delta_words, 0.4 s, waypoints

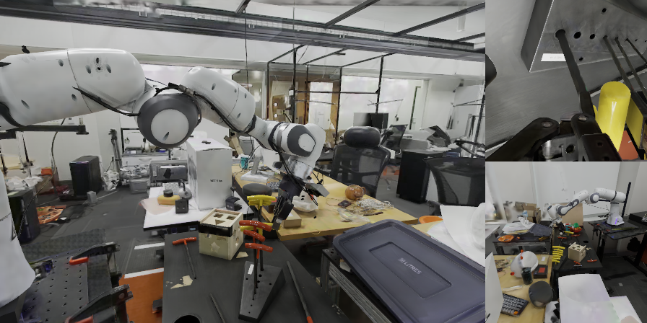R 106 357 706, -40 89 -23, 3 -24 -97, 25. Camera 562, 0 20 98, 100 0 0

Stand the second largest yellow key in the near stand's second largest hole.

R right 12 up 47 away 10 cw 1 tipright 7 close 1
